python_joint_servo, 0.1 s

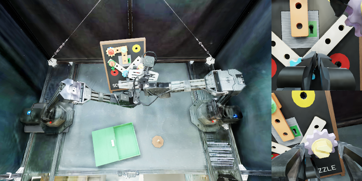R joints -4 8 8 -67 75 117, 215 -54 248, 89 10 -44, -1 -97 -23, 54. L joints 3 38 -5 86 89 58, 243 2 178, 99 8 -7, 8 -100 -2, 0. Camera -286 -20 962, 44 -1 -90, -1 -100 0
right.servo_j([-0.069, 0.142, 0.137, -1.166, 1.306, 2.039])
right.gripper.move(0.054)
left.servo_j([0.053, 0.666, -0.086, 1.493, 1.557, 1.017])
left.gripper.move(0.000)

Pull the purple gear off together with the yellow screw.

right.servo_j([-0.058, 0.145, 0.120, -1.163, 1.313, 2.036])
right.gripper.move(0.012)
left.servo_j([0.061, 0.655, -0.084, 1.483, 1.559, 1.026])
